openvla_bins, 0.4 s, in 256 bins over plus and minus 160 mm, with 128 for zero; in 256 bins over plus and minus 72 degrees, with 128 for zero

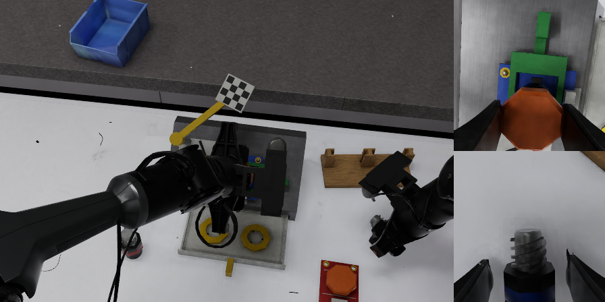R 266 132 812, -16 40 90, 76 -53 37, 56. L 19 39 774, 30 2 95, -9 100 1, 44. Camera 758, 0 -58 -81

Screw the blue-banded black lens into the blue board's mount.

128 128 128 128 128 128 142 128 128 128 128 128 128 0
